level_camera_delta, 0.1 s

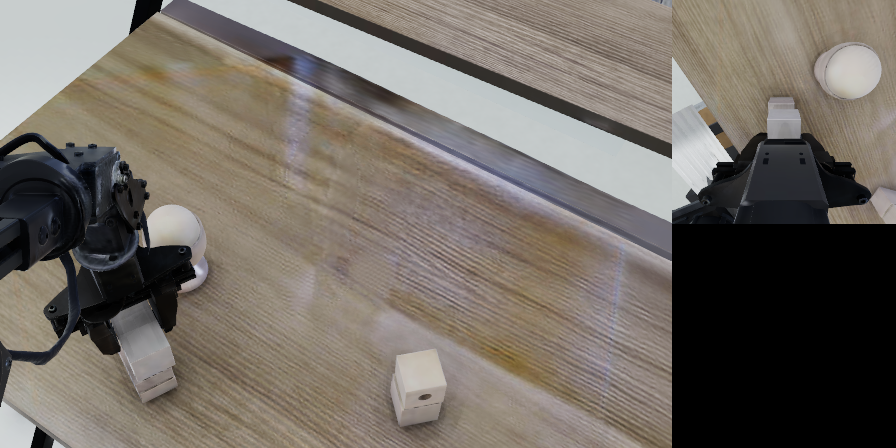R -144 525 305, -1 100 0, 87 1 49, 31. Camera 593, 0 80 60, 100 0 0

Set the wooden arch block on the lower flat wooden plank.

R498499501501499499469
